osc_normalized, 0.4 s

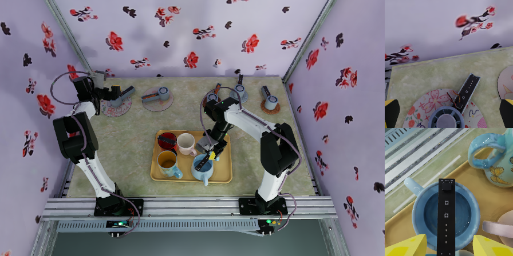R 190 -67 140, -45 39 -81, 66 75 -1, 40. L 551 409 158, 89 -18 -43, -20 -98 -1, 92. Camera -168 2 960, 51 -1 -86, -1 -100 1

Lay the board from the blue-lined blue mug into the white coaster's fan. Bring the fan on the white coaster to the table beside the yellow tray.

[0.000, 0.000, 0.000, 0.000, 0.000, 0.000, 0.13, 0.058, -0.327, -0.088, 0.014, 0.091, -0.128, -1.00]
